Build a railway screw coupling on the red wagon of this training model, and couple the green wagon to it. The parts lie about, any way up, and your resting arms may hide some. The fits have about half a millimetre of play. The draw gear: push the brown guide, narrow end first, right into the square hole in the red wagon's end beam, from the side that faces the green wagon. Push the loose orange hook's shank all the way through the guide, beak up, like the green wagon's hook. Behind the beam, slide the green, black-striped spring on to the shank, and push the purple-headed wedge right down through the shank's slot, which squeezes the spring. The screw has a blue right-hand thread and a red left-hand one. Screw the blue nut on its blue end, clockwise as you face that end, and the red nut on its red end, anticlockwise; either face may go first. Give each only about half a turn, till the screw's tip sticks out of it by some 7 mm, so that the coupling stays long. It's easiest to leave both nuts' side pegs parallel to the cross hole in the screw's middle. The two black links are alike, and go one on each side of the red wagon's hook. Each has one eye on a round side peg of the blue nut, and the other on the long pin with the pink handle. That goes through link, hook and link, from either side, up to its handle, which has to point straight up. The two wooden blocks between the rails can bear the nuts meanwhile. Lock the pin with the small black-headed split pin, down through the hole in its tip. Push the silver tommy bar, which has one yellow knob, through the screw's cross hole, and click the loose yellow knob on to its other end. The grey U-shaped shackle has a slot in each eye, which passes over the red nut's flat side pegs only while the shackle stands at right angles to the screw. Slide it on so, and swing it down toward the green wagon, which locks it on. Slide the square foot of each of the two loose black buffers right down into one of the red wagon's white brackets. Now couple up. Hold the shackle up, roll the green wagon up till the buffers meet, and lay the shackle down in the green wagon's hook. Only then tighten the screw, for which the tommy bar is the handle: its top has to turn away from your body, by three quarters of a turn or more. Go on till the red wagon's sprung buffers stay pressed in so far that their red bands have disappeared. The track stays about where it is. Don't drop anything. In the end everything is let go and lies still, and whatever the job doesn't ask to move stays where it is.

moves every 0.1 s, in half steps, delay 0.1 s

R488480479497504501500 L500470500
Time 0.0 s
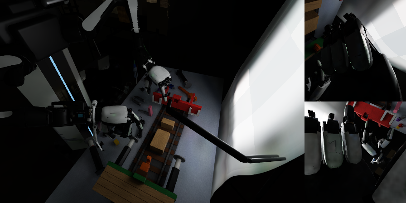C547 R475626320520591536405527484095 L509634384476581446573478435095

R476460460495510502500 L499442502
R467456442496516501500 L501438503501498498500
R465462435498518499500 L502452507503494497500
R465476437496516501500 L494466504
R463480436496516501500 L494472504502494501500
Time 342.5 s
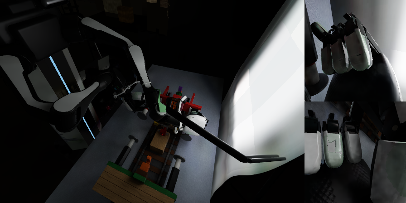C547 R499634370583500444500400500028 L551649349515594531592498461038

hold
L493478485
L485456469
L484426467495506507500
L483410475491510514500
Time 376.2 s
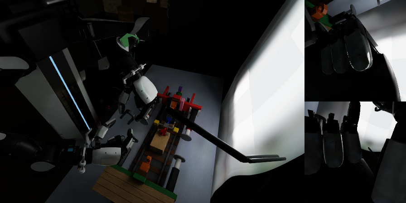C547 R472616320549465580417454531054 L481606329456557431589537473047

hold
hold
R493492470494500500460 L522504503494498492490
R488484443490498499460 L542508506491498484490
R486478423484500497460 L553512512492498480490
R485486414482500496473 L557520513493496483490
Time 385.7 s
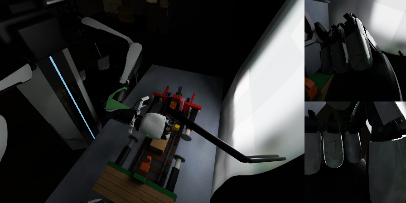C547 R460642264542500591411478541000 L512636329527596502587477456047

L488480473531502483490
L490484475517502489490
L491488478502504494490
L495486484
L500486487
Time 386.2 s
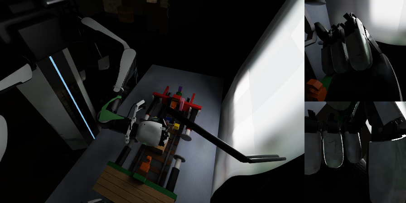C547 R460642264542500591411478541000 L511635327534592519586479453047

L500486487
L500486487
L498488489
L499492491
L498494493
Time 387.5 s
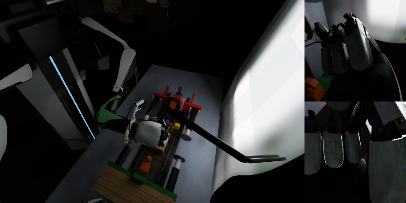C547 R460643265542501591412478541000 L511633326535592518585477452047

R516496529
R520494539
R524494548
R526492553
R526490553
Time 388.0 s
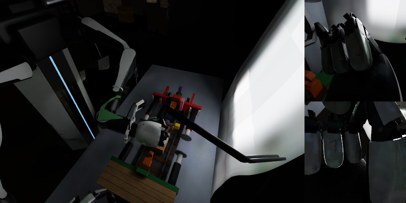C547 R463643272542503591412477541000 L511633326535592518585477452047

R526490553
R525492551
R517492536
R515492531
R514496528
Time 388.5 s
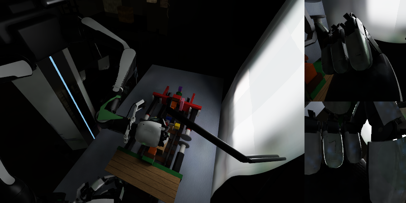C547 R468643282542502591412477541000 L511633326535592518585477452047

R516494529
R512494525
R509494518
R507496515
R507496515
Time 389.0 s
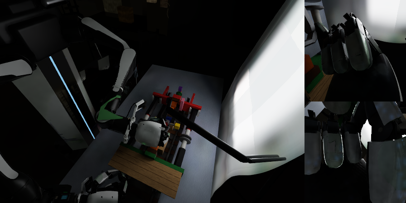C547 R470643287542502591412477541000 L511633326535592518585477452047

R508496513
R508496513
R507494515
R506494513
R506494508
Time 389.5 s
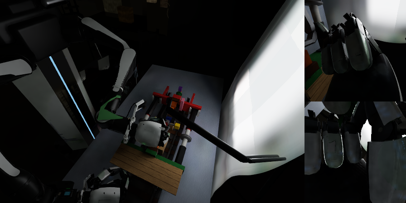C547 R471643289541503591412477541000 L511633326535592518585477452047

R506494508
R506494508
R506494508
R506494508
R504494506
R504494506
R504496506
R504496506
R504496506
R502496505
R502496505
R502496505
R503496503
R503496503
R502496505
R502496505
R503496503 L497504497
R503496503 L496506492
R503496503 L495506490
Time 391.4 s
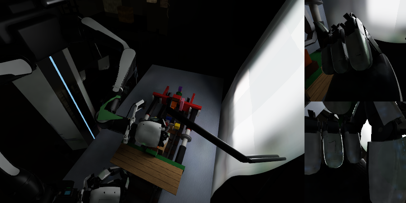C547 R471643289541504591412477541000 L510633325536592518585477452047

R503496503 L493508491
R502496505 L494508494
R502496505 L494508494
R503496503 L496506494
R503496503 L496504494
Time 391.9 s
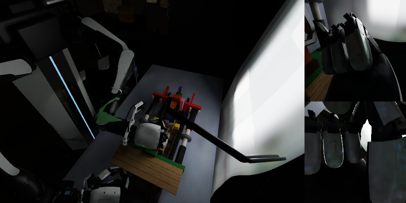C547 R471643289541504591412477541000 L510634324536591519585477453047

R502496505 L497504497
R502496505 L497502497
R503496503 L497504497
R503496503 L497502497
R503496503 L497502497
R503496503
R503496503
R502496505
R503496503
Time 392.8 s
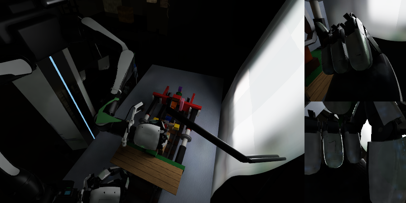C547 R471643289541504591412477541000 L509634324536592518585477452047

R503496503
R503496503
R502496505 L500508500
R502496505 L500516500
R503496503 L499520502497500501490
R503496503 L501518503495500502490
R502496505 L503514503
R503496503 L502512505492498504490
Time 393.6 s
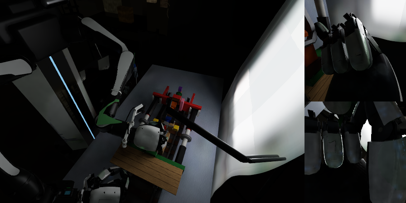C547 R471643289541504591412477541000 L509638324535592516585477452047

R503496503 L502514505487498506490
R502496505 L502514505489500507490
R503496503 L502510505496500505490
R503496503 L501506504
R503496503 L501504504
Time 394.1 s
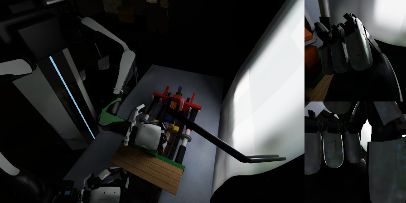C547 R471643289541504591412477541000 L510640324532594510586476455047

R503496503 L501504503
R502496505 L501502503
R502496505 L501502504
R503496503 L501502503
R503496503
R503496503
R503496503
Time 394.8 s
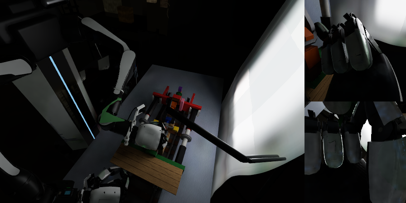C547 R471643290542503591412477541000 L510640324531595510586477455047

R503496503
R503496503
R503496503
R503496503 L499504502493500502490
R503496503 L499510502488500504490
R503496503 L499512502487502506490
R503496503 L499510502490502505490
R501496503 L498508499492502504490
R501496503 L498508499492502504490
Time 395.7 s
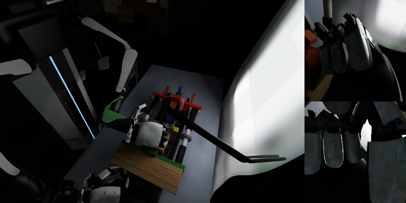C547 R471643290541503591412477541000 L510642325528596501587475458047

R503496503 L496506499495502502490
R503496503 L497504497
R501496503 L497502497
R501496503 L497502497
R501496503 L497502497
R501496503 L497502497
R503496503 L497502497
R503496503 L497500497
R501496503 L497500497
R501496503 L497500497
R501496503
R501496503
R501496503
R501496498 L500500500500502500519
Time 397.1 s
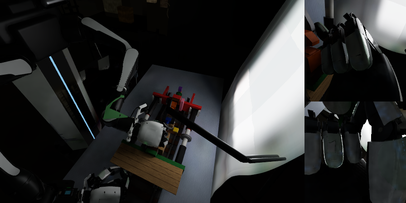C547 R471643290541503591412477541000 L510643325527596499587475458047

R498496493 L504500501500502500519
R496496488 L504502501500500500516
R493498483 L507504515503494499510
R494498485 L512510527504492499507
R496498488 L513510530506490500506
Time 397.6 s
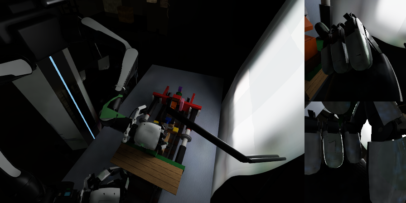C547 R471643289542500591412477541000 L508641320527596494585473454056

R495498490 L513510530506490500505
R495498490 L516512529506490500505
R495498490 L512510521506494500500
R495500490 L507506515
R497500490 L504500508
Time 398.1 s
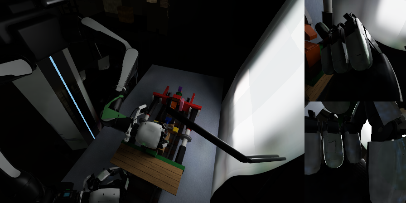C547 R471643289542500591411477541000 L509642323527596497586474456057

R498502493
R498504495
R497504497
R497506497
R499506497
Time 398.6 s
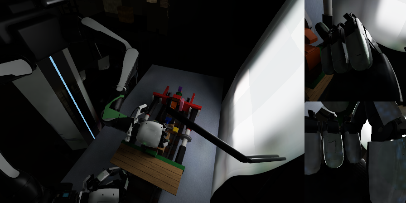C547 R471642289541500591411478540000 L510642324527596498586474456057

R498506499
R498504499
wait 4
R488500475 L500472500
R476500447 L500444500
R475502445482498504500 L507426505494506498500
R478502459466498507500 L515422512491512497500
R483490475466498507500 L524438536488520498500
